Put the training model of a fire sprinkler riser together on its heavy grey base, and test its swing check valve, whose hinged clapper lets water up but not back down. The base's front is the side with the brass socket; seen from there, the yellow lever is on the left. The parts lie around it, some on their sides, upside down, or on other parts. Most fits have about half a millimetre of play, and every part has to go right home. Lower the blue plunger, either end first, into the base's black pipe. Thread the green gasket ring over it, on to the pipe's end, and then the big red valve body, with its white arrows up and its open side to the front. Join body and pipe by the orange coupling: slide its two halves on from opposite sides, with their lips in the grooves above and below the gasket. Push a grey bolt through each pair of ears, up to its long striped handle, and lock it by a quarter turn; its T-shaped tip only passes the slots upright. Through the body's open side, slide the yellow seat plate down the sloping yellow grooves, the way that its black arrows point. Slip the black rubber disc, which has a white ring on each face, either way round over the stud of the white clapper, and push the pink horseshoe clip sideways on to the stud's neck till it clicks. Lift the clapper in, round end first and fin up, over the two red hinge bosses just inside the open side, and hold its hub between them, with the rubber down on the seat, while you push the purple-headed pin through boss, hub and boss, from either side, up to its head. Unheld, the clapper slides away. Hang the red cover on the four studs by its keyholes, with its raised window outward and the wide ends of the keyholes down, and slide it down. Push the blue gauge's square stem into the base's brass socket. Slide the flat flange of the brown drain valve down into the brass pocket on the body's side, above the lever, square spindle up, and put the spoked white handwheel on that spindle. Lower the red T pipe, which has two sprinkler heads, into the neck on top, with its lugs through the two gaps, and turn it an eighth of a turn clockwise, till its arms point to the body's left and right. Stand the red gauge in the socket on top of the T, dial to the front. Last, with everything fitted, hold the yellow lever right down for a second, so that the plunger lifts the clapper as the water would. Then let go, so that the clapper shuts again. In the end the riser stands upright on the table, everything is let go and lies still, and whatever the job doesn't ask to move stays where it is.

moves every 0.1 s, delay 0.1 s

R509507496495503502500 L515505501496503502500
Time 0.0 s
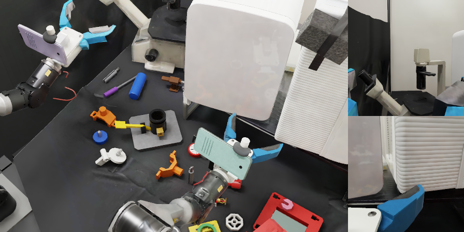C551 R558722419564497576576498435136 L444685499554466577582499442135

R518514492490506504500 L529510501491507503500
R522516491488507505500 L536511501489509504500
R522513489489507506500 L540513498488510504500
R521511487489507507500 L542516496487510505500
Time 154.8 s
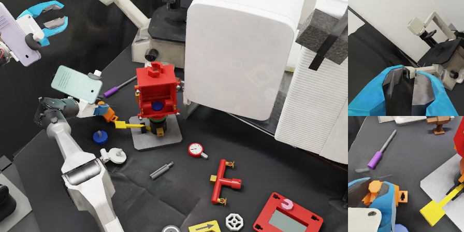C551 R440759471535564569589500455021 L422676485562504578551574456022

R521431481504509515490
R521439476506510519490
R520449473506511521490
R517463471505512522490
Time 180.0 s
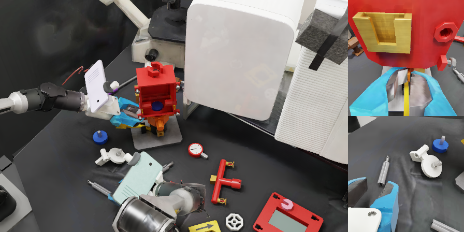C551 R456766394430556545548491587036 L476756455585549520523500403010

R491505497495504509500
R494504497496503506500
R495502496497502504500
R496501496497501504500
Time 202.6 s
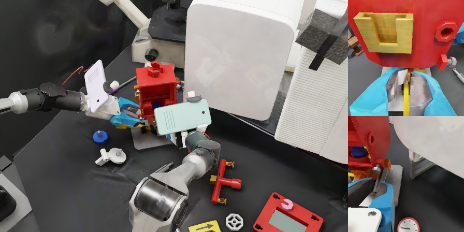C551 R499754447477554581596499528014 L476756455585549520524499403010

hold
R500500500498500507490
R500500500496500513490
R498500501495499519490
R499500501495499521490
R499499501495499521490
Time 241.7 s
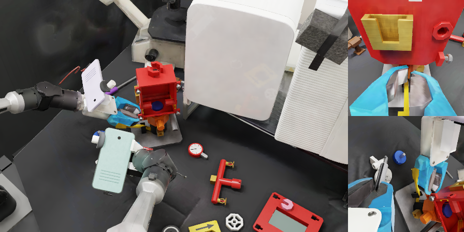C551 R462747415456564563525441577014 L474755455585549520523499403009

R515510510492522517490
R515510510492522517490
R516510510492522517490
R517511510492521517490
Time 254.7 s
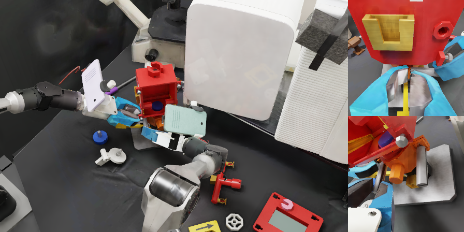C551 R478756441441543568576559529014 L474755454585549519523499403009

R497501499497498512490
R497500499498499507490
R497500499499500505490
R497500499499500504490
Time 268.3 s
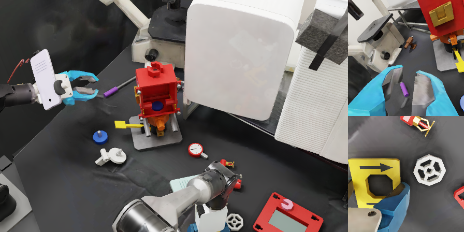C551 R523778361500600500596500529083 L439736471578538549526552419023

R501502501 L506487472519514508500
R501503500 L505488473519514509500
R501502500 L504489474519514509500
R501488500 L504490474519514509500
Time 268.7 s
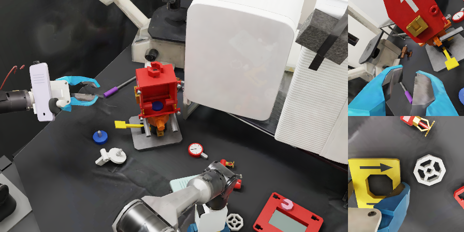C551 R523778361500600500596500529083 L441732462583535544508570429023

R501474500 L504492474519514509500
R498463502504497498490 L504493474519514509500
R494456503509494497490 L503493474520514509500
R485457507513488497490 L503493474520514510500
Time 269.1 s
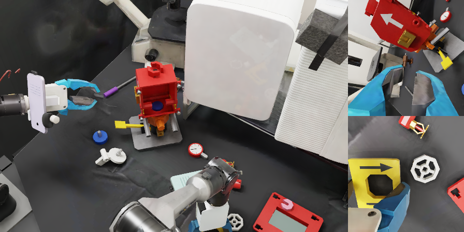C551 R524771362503600504595496531082 L443728454587533537490584447023

R479461512516484497490 L503493475520514510500
R471466517517483499490 L503493475519514510505
R467469518517482500490 L503492475520514510505
R464471520517482500490 L503490475521514509500
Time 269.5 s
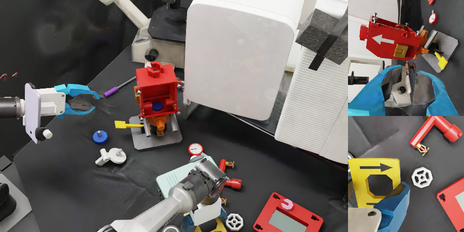C551 R518760367505597522588485545082 L444727446589534530475591468027

R462471521517481500490 L503489476521514509500
R461472522517481500490 L503489476520514509500
R459472523517480501490 L503490476520514509500
R469479516512486501490 L502493482514510507500
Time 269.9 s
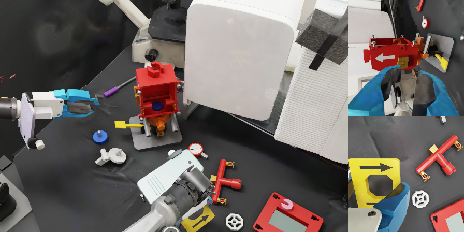C551 R508753374500592539577475558082 L445723439590536523465593492027

R469479517512486501490 L502494482514510506500
R466477519513484501490 L502493481515510507500
R471479517511486501490 L502493483513508506500
R468477519512485501490 L502493482514509506500
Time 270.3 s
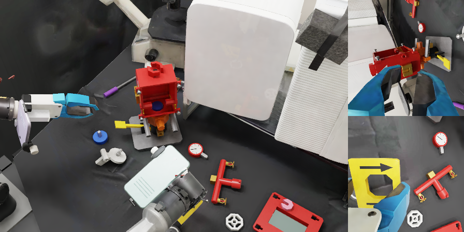C551 R502749379495588548569468565082 L445722435590538519460591507027

R464475520513484501490 L503492479515510507500
R468477517512486501490 L502493481514509506500
R467476519512485502490 L503493479515509506500
R464474520512484502490 L503492477516509506500
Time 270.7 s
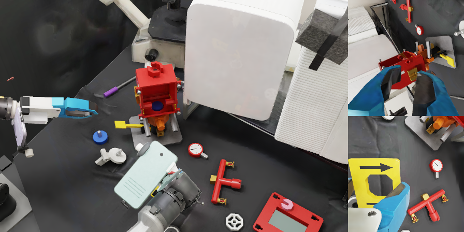C551 R493744385486581556558461571082 L446719429590541516456586526027

R467475518511486502490 L502492480514508505500
R465473520512485502490 L502492479514508506500
R463470522512484502490 L503492477515509506500
R466470522512484502490 L503492478514508506500
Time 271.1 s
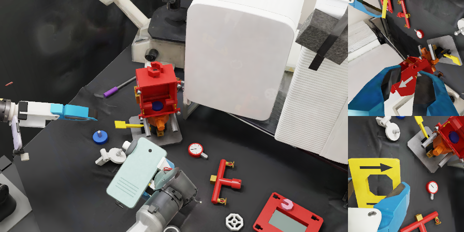C551 R484739391476576561547454575082 L447717422589544513455578543027

R465469523512486502490 L502491479513508505500
R464468524513487502490 L502490478513508505500
R464468524513487501490 L502489478512508505500
R474472521511491501490 L501492484509506504500
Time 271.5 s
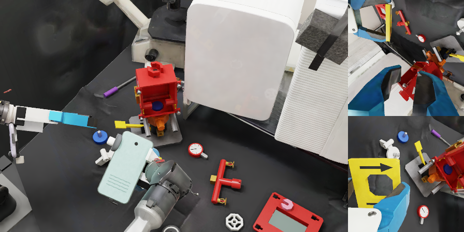C551 R473733397465569563536448577082 L448714414588547509456569558027

R479473520510494501490 L501493487507504503500
R481474518509495501490 L501494488505503502500
R481474517508496501490 L500493489504502502500
R483475515507496501490 L500492492504501501500
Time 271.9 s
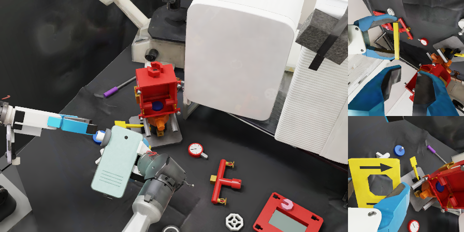C551 R469730401462566565531443576082 L448713410586550507458564564027

R485477513507497502490 L500492494503500500500
R488479512506498502490 L500493496503499500500
R489480511505499502490 L500492498503499499500
R489480510505499502490 L500492500503499499500
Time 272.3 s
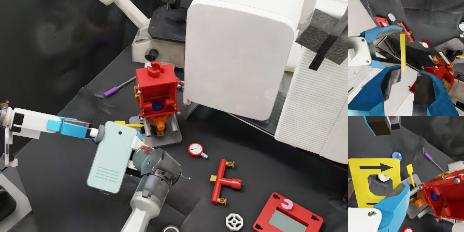C551 R465727404460564565528441576082 L449713406585552506458562566027

R490481510505499502490 L500492500503499499500
R491482509505499501490 L500491499503499499500
R493483508505499501490 L500492501503499499500
R495484507505499501490 L500493503503498498500
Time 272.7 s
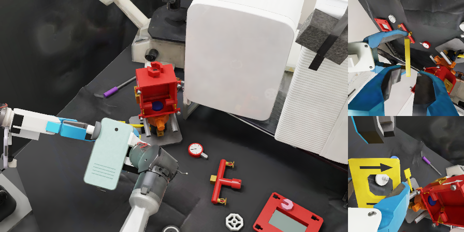C551 R462725406458563566527440575082 L449712405585553505458560568027

R497485506504500501490 L500493504502498498500
R497486505504500501490 L499494504502498498500
R497485505504500501490 L499495504501498498500
R497486505504500501490 L499495504501498498500
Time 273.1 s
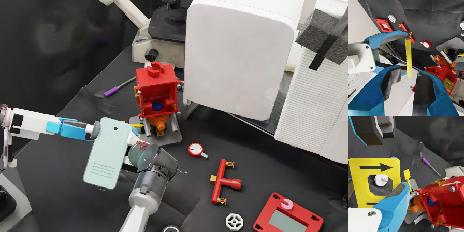C551 R462725406458563566527439575082 L449712405585552506459560568027

R498488504504500501490 L499495503
R498491502 L500497502
R498494501
R499496500
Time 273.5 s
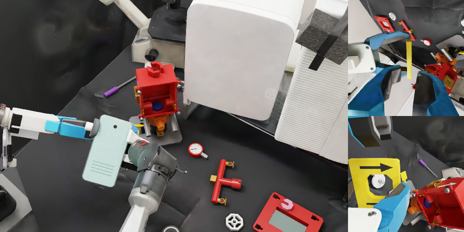C551 R462723407458561567528438574082 L449710406586551507459560568027

R500497500
R500497500
hold
hold
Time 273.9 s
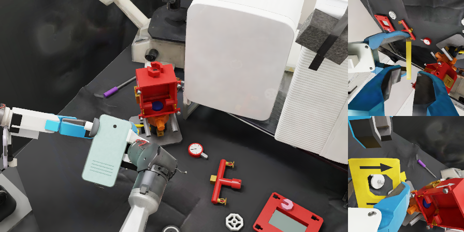C551 R462722407458560568528438573082 L449710406586550507459560568027

hold
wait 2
L504506501
L508511503501500501500
L507510503
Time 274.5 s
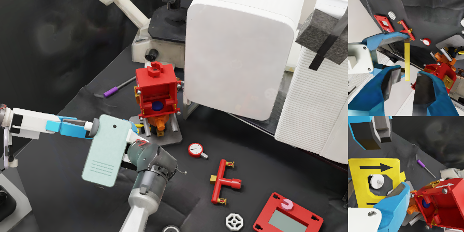C551 R462722407458560568528437573082 L450712406586551508458560568027

L509507503
L510505502
L511505501
L508505502
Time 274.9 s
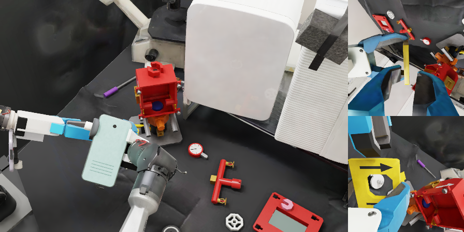C551 R462722407458560568528437573082 L451713406586550509459559570027

L508507502
L509508502
L510508502
L511508503
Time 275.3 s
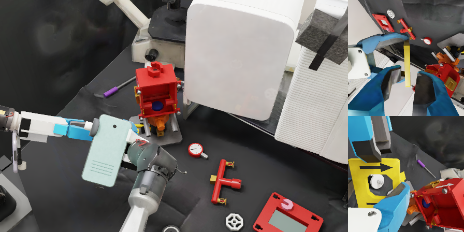C551 R462722407458560568528437573082 L454714406586550509459559570027

L508507502
L506506502
L504505501
L503505501499501501472
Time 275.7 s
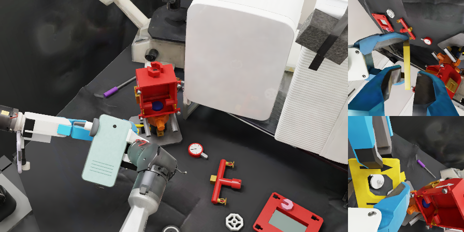C551 R462722407458560568528437573082 L455714407586550509459559569027

L503505500499501501472
L503505500500501501488
L503504499500501501494
L502503499500501501494
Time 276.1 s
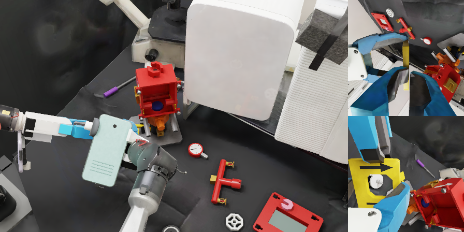C551 R462722408458560568528437572082 L455715407586550509459560569007

R499502498 L502503498500501501494
R498501498 L501503498
R498501498 L500503498
R497501498 L500503498
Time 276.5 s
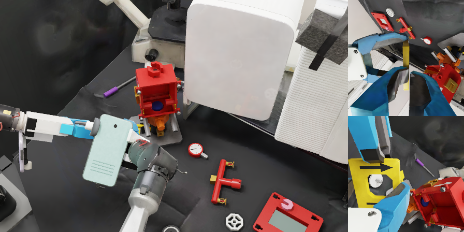C551 R463722408459560569528437572082 L456715407586550509459560569007

R497501498 L500503498
R498501498 L500502498
R498501498 L500502498
R497501498 L500502498
R497501498 L499502498
R498501499 L500502498
R498500499 L500502498
R498500499 L500501499
R498500499 L500501499
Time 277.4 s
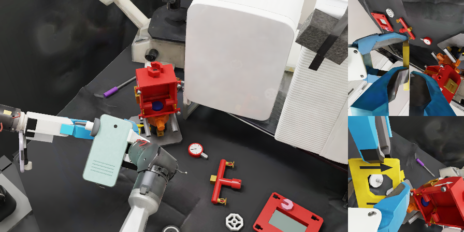C551 R463722408459560568528437572082 L456715407586550509458560569007

R498500499
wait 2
R499500499499499501528
R499500500500500500528
R500499501500500500522
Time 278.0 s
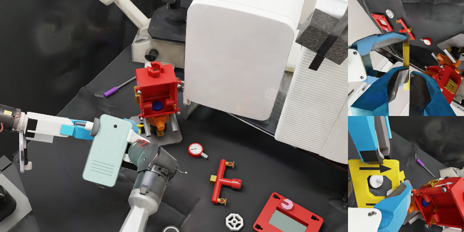C551 R461722407457560568528437573096 L456717406585551508459558570007

R507501503500502499505 L499490506499497497494
R510501504 L500486508499496495494
R508502504 L500487507499496496494
R507502503 L501488506499497496494
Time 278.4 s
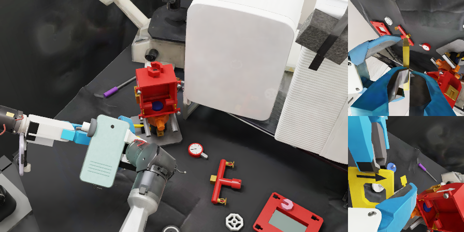C551 R459721406456560567527438573109 L456719405584553506459557571007

R513494493 L501491505499498497494
R518485483 L501493503
R525482477505505498486 L500496501
R526484474510507497486
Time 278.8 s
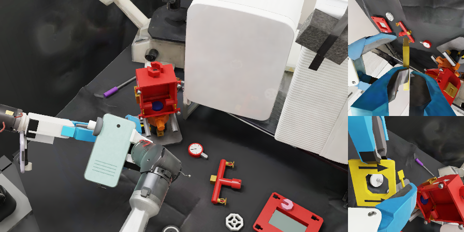C551 R465718405459559570530437571106 L456717407585552507458559569007

R530495485514508498460 L497497509495496499494
R531507496514508499460 L494494518490492497494
R525511502512505500466 L494494518489492497494
R526511505511505500473 L492499512487494498494
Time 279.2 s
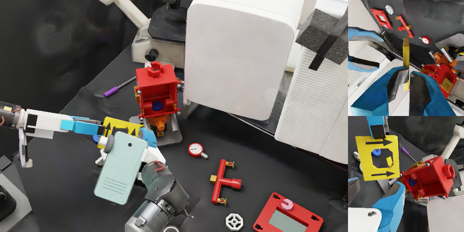C551 R477717400470550581534426558058 L455714411587549510456564563007

R530510508512506500483 L490504507486494498494
R532511508512506500494 L489508506484494499494
R519507506508503500500 L488513502481494499494
R506502504505500500500 L487518499477494498494
